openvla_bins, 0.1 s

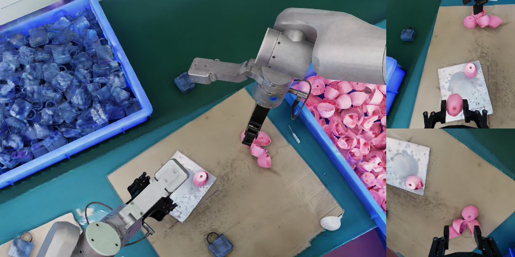R 118 4 977, -12 47 87, 34 -81 48, 41. L -64 120 950, 36 -27 89, 71 70 -8, 28. Camera 1011, 0 -32 -95

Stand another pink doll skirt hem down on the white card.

130 128 130 134 134 129 165 126 128 128 120 127 135 64
